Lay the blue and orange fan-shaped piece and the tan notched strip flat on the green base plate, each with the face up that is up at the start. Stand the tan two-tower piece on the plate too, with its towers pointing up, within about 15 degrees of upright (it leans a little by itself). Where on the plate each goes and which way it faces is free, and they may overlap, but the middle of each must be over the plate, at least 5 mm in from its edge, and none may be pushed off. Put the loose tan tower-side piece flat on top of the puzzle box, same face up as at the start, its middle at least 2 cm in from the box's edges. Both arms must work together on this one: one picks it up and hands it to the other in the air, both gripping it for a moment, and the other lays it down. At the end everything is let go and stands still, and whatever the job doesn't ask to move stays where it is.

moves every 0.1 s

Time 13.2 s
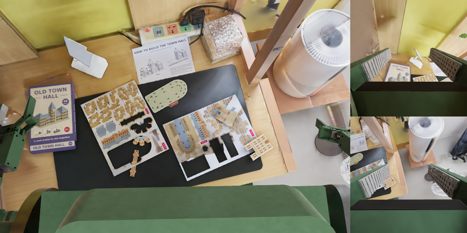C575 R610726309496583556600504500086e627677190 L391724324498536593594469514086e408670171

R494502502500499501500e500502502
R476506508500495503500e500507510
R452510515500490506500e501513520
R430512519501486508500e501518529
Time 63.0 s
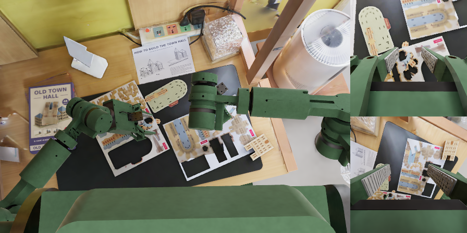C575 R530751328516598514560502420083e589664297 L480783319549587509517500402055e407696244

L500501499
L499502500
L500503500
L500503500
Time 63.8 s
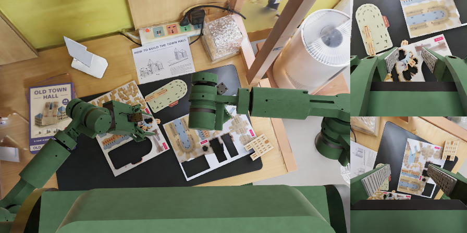C575 R530751328516598514560502420083e589664297 L480785319550586509517500401055e407696244

L500502501
hold
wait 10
L500499500
hold
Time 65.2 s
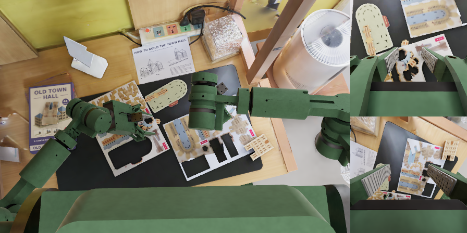C575 R530751328516598514560502420083e589664297 L480786319550586509517500401055e407696244

hold
hold
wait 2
L500500500500500500481
L500500500500500500481
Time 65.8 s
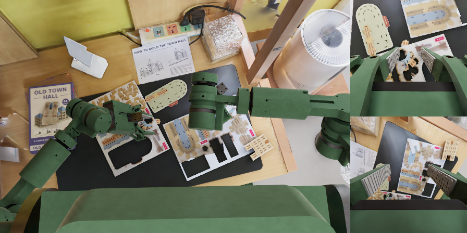C575 R530751328516598514560502420083e589664297 L480785319550586509517500401045e407696244

L500500500500500500486
hold
hold
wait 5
L500495500
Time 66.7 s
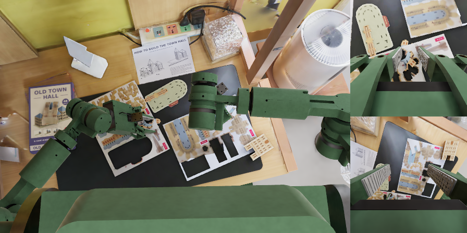C575 R530751328516598514560502420083e589664297 L480785319550586509517500401039e407696244

L500491500
L500495500
hold
hold
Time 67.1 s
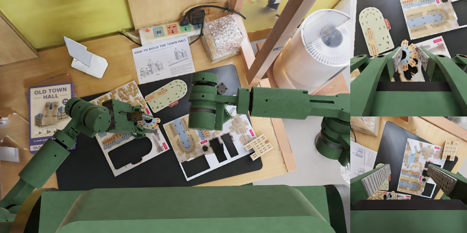C575 R530751328516598514560502420083e589664297 L480783319550586509517500401039e407696244

hold
L501499502501499499500
L502499505501498499500
L502500505501497499500
L503499505501497498500
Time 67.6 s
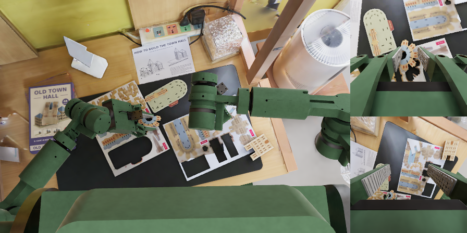C575 R530751328516598514560502420083e589664297 L481783321551585512520502402039e407696243

L502500503
L501500504501499499500
L502499504501498499500
L502500503501498499500
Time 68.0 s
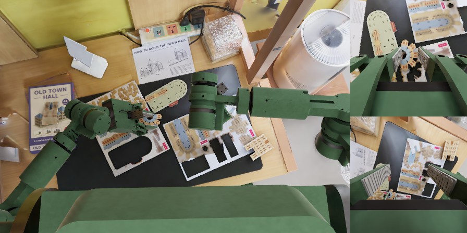C575 R530751328516598514560502420083e589664297 L481783323552584514523502403039e408696242

L501500503
L501500502501499499500
L501499502
L500500501
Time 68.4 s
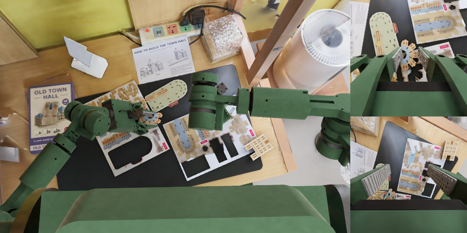C575 R530751328516598514560502420083e589664297 L482783324553583516524503403039e408696241

L501500503500499499500
L501499503
L501499502501499500500
L501499503501498500500
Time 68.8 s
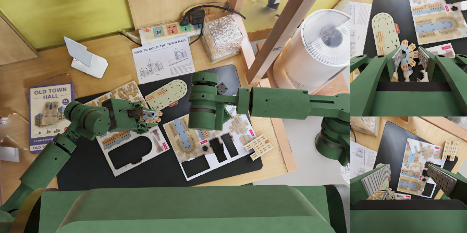C575 R530751328516598514560502420083e589664297 L482783325553583518526504404039e408696241

L501500502
L501500502501499499500
L501500503
L500500502500499499500
